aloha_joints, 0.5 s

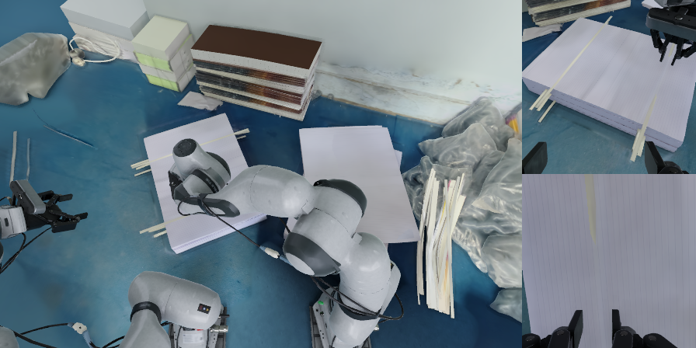R joints 50 20 3 -108 0 128 -54, 377 237 182, -1 1 -100, 96 28 -1, 31. L joints -17 -58 72 -128 8 104 85, 274 594 368, 52 -50 -69, -70 -72 0, 89. Camera -86 21 1237, 47 0 -88, -1 -100 -1
[-0.292, -1.017, 1.254, -2.229, 0.145, 1.814, 1.478, 1.00, 0.868, 0.349, 0.052, -1.889, -0.006, 2.229, -0.939, 0.34]

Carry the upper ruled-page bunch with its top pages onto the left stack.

[-0.266, -1.011, 1.212, -2.314, 0.136, 1.859, 1.417, 1.00, 0.801, 0.172, 0.005, -2.124, 0.064, 2.289, -0.930, 0.34]
